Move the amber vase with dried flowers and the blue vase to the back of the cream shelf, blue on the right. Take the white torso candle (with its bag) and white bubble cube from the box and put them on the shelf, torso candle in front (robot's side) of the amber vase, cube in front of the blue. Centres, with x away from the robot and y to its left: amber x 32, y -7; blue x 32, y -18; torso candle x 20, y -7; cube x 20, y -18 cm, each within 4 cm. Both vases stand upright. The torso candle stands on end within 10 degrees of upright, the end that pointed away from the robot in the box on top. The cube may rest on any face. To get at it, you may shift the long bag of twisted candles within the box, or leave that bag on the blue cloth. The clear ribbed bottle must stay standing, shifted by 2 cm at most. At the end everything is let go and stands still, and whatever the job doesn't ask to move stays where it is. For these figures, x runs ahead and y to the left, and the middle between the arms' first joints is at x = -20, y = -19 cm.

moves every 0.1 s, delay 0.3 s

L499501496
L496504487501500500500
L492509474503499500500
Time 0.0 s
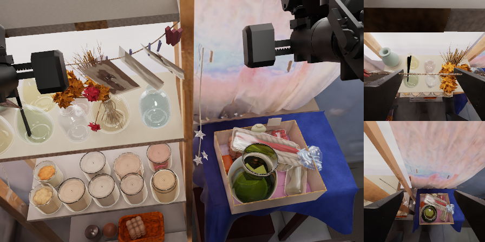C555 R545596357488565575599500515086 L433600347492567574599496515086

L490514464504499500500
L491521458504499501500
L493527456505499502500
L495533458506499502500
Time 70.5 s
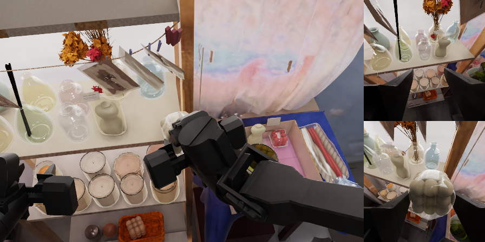C555 R498634334459549577588500547059 L438626314504553584600497497052

R482508519506500504490
R484510519507500504490
R485512517507500504490
R486512515507500503490
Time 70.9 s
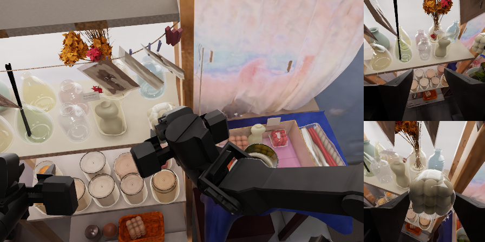C555 R491637342457541581588500547059 L438626314504553584600497497052

R489513514506500503490
R491513513506501503490
R494513511506501503490
R495513508506501503490
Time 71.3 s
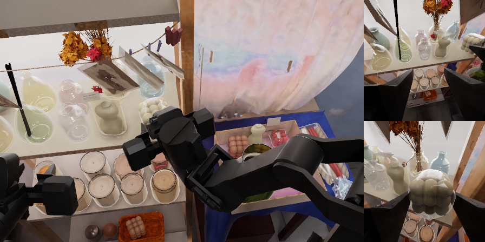C555 R485642349455531584588500547059 L438626314504553584600497497052

R498512507506501503490
R499511506505501502490
R499510504504500502490
R500507503503500502490
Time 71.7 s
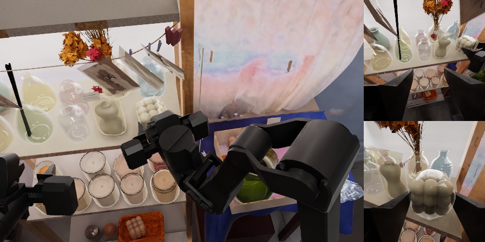C555 R483648353455522587589500546059 L438626314504553584600497497052

R500506502
R500503501502500500490
hold
hold
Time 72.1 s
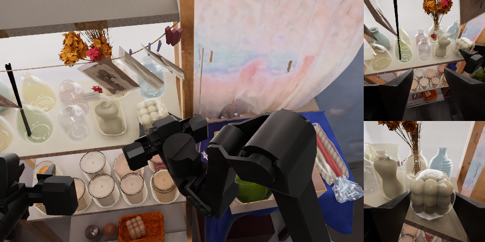C555 R483651355456516588589500545059 L438626314504553584600497497052

hold
hold
hold
hold
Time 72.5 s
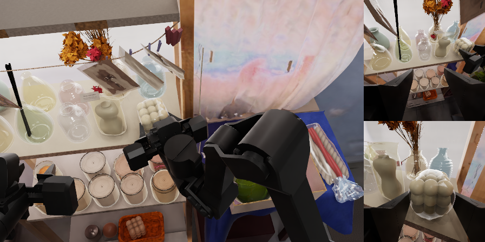C555 R483652355456515588589499545059 L438626314504553584600497497052

hold
R500502500
R500504500
R500503500
R500503500
R500504500
R500503500
R499503500
